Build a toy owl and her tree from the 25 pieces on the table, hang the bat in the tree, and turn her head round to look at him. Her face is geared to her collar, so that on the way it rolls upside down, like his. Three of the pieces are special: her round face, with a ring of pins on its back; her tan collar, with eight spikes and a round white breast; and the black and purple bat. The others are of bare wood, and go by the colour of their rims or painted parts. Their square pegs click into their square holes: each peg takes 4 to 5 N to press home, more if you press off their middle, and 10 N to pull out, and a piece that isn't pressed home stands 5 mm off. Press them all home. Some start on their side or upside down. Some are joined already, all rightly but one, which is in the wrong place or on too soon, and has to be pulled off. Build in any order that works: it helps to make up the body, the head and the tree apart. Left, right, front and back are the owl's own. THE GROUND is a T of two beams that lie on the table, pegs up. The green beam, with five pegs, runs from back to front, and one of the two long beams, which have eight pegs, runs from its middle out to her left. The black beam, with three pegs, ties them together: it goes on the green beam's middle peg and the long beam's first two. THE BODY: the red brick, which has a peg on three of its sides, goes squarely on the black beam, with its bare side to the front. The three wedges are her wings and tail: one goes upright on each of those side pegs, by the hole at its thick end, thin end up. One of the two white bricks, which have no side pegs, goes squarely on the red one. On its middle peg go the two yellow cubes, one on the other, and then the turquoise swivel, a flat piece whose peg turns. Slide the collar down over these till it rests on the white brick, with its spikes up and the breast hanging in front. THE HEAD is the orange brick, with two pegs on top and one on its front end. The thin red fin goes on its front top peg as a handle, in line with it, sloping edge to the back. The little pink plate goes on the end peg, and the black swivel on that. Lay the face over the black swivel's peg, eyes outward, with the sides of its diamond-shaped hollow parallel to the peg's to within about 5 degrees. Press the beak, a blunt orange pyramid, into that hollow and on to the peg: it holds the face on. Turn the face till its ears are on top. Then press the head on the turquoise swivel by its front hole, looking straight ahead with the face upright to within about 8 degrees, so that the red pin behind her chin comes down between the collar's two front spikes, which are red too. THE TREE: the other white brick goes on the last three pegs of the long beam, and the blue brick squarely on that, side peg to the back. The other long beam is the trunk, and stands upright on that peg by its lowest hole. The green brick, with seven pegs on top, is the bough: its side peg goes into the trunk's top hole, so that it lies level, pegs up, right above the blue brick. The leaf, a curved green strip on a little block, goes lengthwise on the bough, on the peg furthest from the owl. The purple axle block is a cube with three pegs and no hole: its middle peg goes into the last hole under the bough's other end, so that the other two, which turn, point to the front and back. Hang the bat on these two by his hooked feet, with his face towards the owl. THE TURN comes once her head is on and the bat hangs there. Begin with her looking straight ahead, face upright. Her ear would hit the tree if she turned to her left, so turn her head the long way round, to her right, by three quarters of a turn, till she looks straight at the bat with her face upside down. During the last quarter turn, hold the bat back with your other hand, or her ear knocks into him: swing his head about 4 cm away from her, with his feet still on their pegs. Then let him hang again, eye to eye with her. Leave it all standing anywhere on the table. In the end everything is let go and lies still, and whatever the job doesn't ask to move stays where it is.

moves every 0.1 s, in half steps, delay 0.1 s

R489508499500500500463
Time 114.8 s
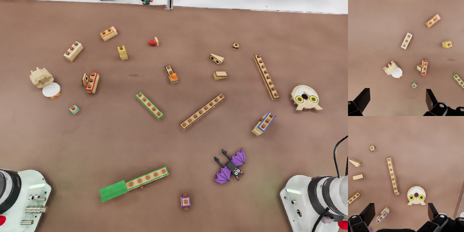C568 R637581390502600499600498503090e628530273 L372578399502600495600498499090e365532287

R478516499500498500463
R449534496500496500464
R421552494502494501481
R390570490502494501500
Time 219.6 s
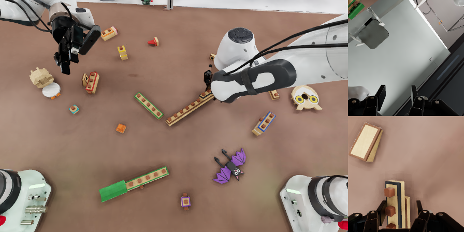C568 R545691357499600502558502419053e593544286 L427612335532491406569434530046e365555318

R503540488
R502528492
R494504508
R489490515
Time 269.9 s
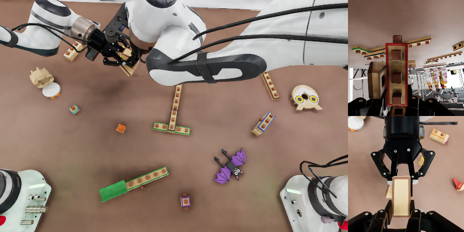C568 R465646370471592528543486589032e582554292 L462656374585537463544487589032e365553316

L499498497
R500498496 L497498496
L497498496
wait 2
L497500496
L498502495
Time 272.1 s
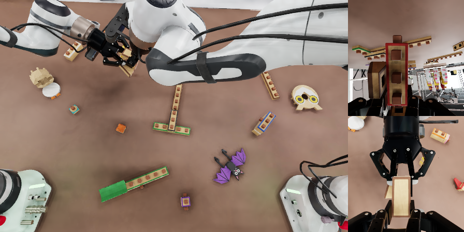C568 R465646370471592527543487589032e582554292 L462656373585537464544486589032e365552315

R495508502
R494504504
R496502505
R497498505
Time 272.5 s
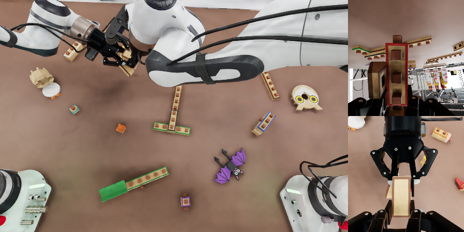C568 R465648370471592527543487589032e582555292 L462656373585537464544486589032e365552315

R499498506
R500498504
hold
hold
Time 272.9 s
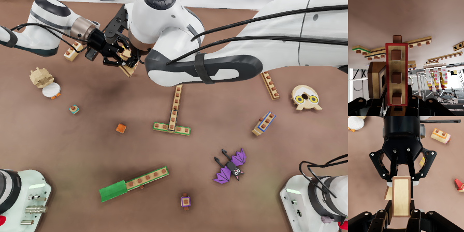C568 R464647370471592527543487589032e581555292 L462656373585538464544487589032e365552315

hold
hold
R501500498498500499490
hold
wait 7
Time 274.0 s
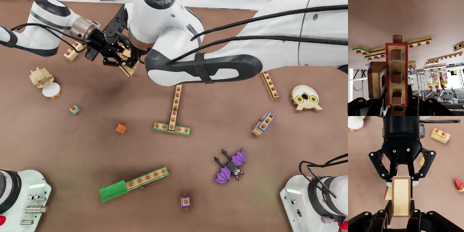C568 R464647371471592527543487589032e581555292 L462656373585538464544487589032e365552315

hold
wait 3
R500504500
R498508504
R498510504
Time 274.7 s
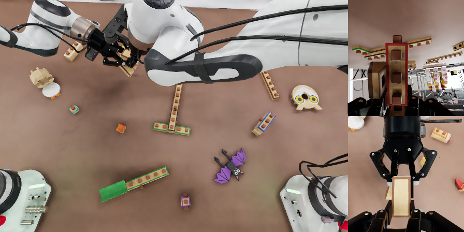C568 R464647370472592527543487589032e581555292 L462656373585538464544486589032e365552315

R497508505
R497508505
R498508504
R498510504
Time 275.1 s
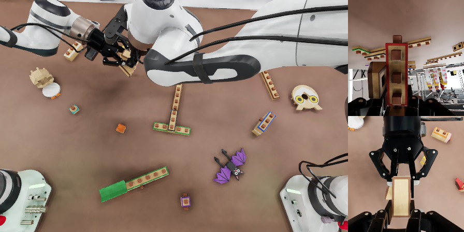C568 R464648370472592526543488589032e581556293 L461656374585538464544486589032e365552316

R498512504 L504498497
R498512504 L504498497
R498512504 L504498497
R498512504 L504498497
R498512504 L504498497
R498512504 L504498497
R499512502 L502496496
R499510502 L502496496
R499510502 L502496496
R500506504501498498490 L502496496
R501502507 L502496496
R502502510 L502496496
R500500509
R500496509 L496500503
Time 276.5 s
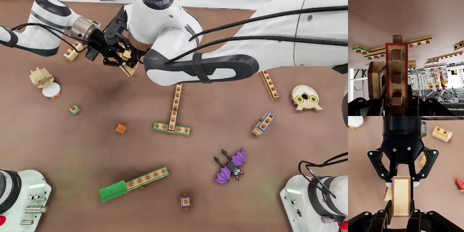C568 R464649371472592526542487590032e580557293 L462656373585537463544486589032e366552316

R500496509 L497502501
R501498507 L496502500
R504500506499504502490 L496502500
R505502504 L496502500
R506504501
R505506498500500500490
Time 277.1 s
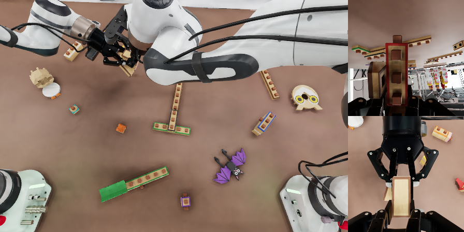C568 R464649371472593526542488590032e580557293 L462656373585537463544486589032e366552316

R503508493
R502508492
R498508490
R497506492
R494506493499502502490
R495504497
R494502499
R496502500502500501490
R498502504502498501490
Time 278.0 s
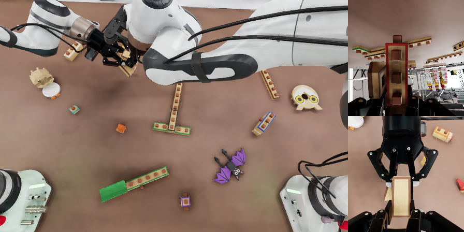C568 R463649371472592526542488590032e580557294 L461656373585537464544486589032e365553316

R501502503
R504504502
R503504499500500500490 L503498499
R504506497 L503498499
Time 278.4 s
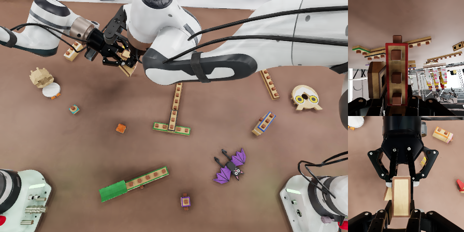C568 R463650371472592526542488590032e580558294 L461656373585537464544486589032e365552316

R504506497 L503498499
R504506497
R504506497
R504504497
R502504496
R502504496
R502504496
R502502496
R502502496
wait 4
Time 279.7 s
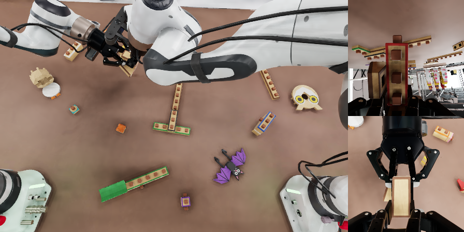C568 R464650371472592526542488590032e580558294 L462656373585537464544486589032e365552316

hold
R501506498 L503496499
R500512500 L506490496499502497490
R500518500 L510486494
R502524501498500499490 L511482492
R502528501 L514480489
R503534499 L517476488498504495490
R503538499497500496490 L518472486498504495490
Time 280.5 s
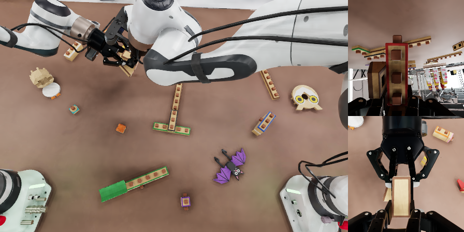C568 R464650371471592526542488590032e580558294 L462656373585537464544486589032e365552316

R503542499 L520468485496504494490
R503546499 L521466483497504492490
R503550499 L524462482497504492490
R502552501 L525460481497506492490
R504554502495500496490 L526458481497506492490
R504556502495500496490 L526456481495506491490
R504558502495500496490 L527456480495506491490
R504558502495500496490 L527456480495506491490
R504558502495500496490 L527456480495506491490
R504556502495500496490 L527454480495506491490
R504556502495500496490 L527454480495506491490
R504556502495500496490 L527454480495506491490
R504556502495500496490 L527454480495506491490
R504556502495500496490 L527454480495506491490
R504556502495500496490 L527454480495506491490
R502540501 L520468485497504492490
R502526501498500499490 L513478491498502495490
R502522501 L512482493
R500512500 L507488494499502497490
R500506500 L504494497500500500490
R500500500500500500490 L501500498
R500498500 L497504501
R500494500 L496510503501500503490
R501494498 L495512502
R501492498 L492516503
R501490498 L491520505503498504490
R501490498 L491520505
R501490498 L491520505
R501490498 L491520505
R501490498 L491520505
R501490498 L491520505
R501488498 L491520505
